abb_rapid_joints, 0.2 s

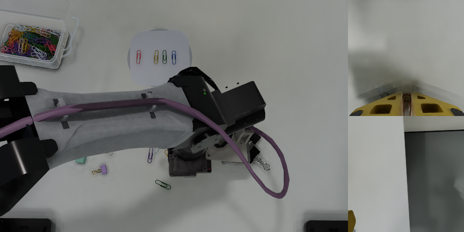R joints -13 77 97 -83 -6 -12, 277 -359 314, 46 -1 -89, 1 -100 1, 94. L joints -66 116 75 -50 0 22, 146 -17 12, 0 1 -100, -100 -3 0, 7. Camera -3 -3 695, 31 2 -95, 1 -100 -1
T_ROB_R: MoveAbsJ [-13.2,77.3,97.3,-83.0,-5.7,-12.3], vmax, fine, tool0;
T_ROB_R: g_MoveTo 94.2;
T_ROB_L: MoveAbsJ [-66.1,116.1,75.2,-49.6,0.1,22.5], vmax, fine, tool0;
T_ROB_L: g_MoveTo 7.0;

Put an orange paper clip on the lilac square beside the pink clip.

T_ROB_R: g_MoveTo 94.4;
T_ROB_L: MoveAbsJ [-63.8,113.6,78.9,-55.4,0.3,19.0], vmax, fine, tool0;
T_ROB_L: g_MoveTo 3.0;
